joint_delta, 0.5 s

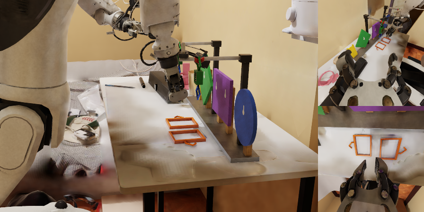R joints 15 -91 -39 -87 85 47 -4, 396 56 112, 27 11 -96, 7 -99 -10, 25. L joints 6 12 29 -95 49 -40 49, 323 399 273, 61 -76 -23, -78 -63 2, 99. Camera 215 -1115 445, 10 95 -29, 99 -10 0

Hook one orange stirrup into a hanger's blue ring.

R470412444587538492478499 L500500500500500500500501
